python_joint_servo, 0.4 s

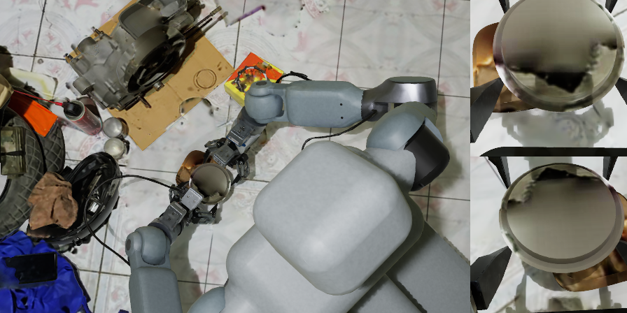R joints -56 59 -17 84 -13 -6 -54, 268 2 85, -8 64 -76, 99 13 0, 96. L joints 71 -53 3 -92 10 9 46, 258 65 84, 9 -64 -76, -99 -15 1, 99. Camera 78 116 1739, 12 -11 -99, -69 -72 0
right.servo_j([-0.970, 1.031, -0.293, 1.472, -0.222, -0.107, -0.934])
right.gripper.move(0.096)
left.servo_j([1.245, -0.926, 0.053, -1.604, 0.182, 0.158, 0.797])
left.gripper.move(0.099)

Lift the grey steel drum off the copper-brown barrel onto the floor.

right.servo_j([-1.092, 0.966, -0.292, 1.596, -0.229, -0.107, -0.875])
right.gripper.move(0.085)
left.servo_j([1.373, -0.904, 0.060, -1.706, 0.204, 0.157, 0.719])
left.gripper.move(0.088)
